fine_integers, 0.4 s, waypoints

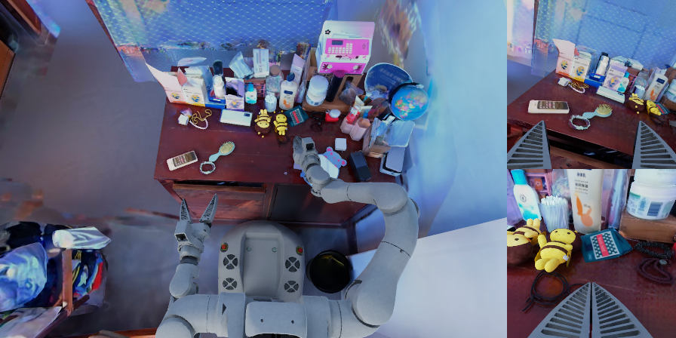R 705 -128 16, 81 18 -57, 21 -98 -1, 0. L 361 264 179, 94 0 -35, 11 -96 27, 119. Camera 77 51 1323, 34 1 -94, 4 -100 0
70539,-12788,1627,-26765,-2808,-14081,0,36090,26402,17875,24277,3648,16839,11921

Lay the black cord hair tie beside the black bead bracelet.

68366,-16342,4761,-26821,-2735,-14092,0,36090,26402,17876,24277,3648,16839,11916
